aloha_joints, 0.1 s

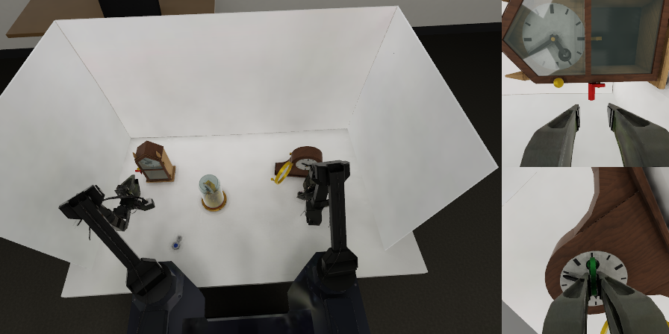R joints 5 46 54 13 -101 124, 410 -299 101, 99 -13 2, 8 53 -85, 4. L joints 39 43 40 45 -84 84, 429 454 100, 99 -10 -2, -2 0 -100, 29. Camera -163 -31 1092, 53 -1 -85, -6 -100 -2
[0.679, 0.750, 0.690, 0.789, -1.473, 1.463, 0.43, 0.080, 0.798, 0.944, 0.220, -1.765, 2.159, 0.07]

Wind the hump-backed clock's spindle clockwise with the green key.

[0.679, 0.750, 0.690, 0.789, -1.473, 1.463, 0.44, 0.073, 0.792, 0.927, 0.204, -1.740, 2.152, 0.00]
